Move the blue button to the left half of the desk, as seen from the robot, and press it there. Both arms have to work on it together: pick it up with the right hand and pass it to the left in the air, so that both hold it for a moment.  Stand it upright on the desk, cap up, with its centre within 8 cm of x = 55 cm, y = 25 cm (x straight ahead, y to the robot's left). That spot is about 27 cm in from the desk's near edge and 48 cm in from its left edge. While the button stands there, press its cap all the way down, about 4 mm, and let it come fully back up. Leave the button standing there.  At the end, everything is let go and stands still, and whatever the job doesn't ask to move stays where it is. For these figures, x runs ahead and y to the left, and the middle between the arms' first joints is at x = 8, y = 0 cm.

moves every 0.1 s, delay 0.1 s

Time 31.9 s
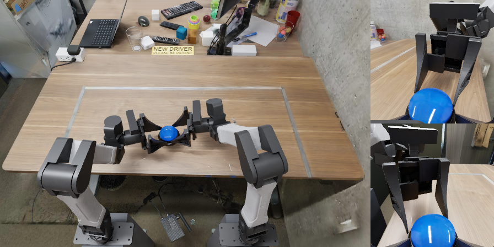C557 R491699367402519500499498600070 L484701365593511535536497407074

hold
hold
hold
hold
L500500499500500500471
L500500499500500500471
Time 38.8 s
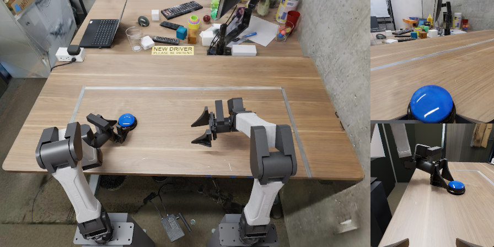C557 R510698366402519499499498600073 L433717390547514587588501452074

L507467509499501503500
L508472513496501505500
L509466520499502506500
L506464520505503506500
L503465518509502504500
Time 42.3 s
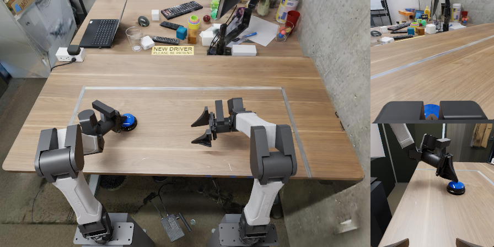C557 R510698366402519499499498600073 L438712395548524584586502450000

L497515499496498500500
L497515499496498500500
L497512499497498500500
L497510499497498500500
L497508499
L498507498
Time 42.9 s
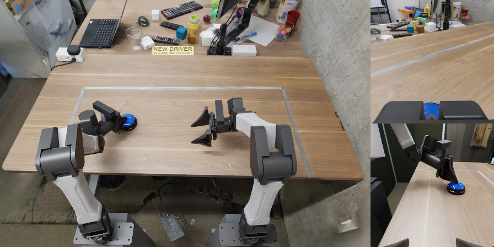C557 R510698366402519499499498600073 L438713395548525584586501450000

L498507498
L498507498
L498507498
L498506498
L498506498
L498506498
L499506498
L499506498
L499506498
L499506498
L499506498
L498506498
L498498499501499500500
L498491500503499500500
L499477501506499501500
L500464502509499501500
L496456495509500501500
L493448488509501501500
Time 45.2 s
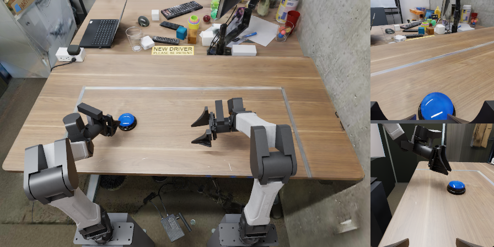C557 R510698366402519499499498600073 L427704385540526588591500458054

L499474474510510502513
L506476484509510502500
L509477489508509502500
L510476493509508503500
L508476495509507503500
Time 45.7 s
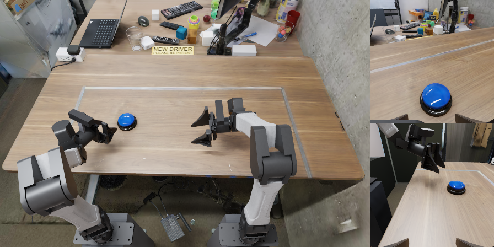C557 R510698366402519499499498600073 L424703378542524587590500456074

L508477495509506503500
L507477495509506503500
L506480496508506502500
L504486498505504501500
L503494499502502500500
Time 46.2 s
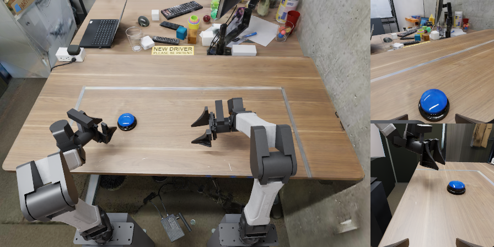C557 R510698366402519499499498600073 L426698377546520587588505453074

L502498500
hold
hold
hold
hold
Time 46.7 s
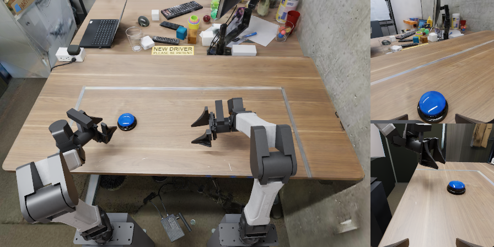C557 R510698366402519499499498600073 L426697377547519586587505451074

hold
hold
hold
hold
hold
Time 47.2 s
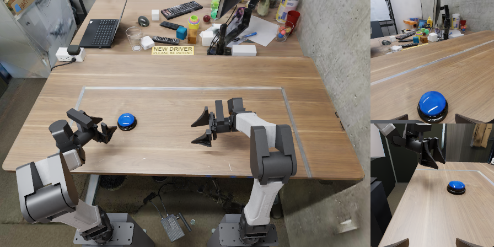C557 R510698366402519499499498600073 L426697377547519586587506451074

hold
hold
hold
hold
hold
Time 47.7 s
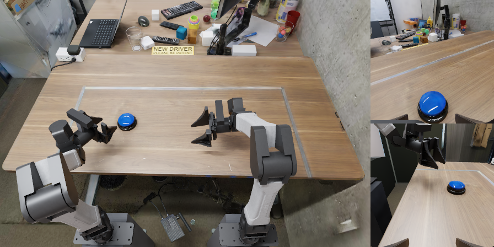C557 R510698366402519499499498600073 L426697377547519586587506451074

done
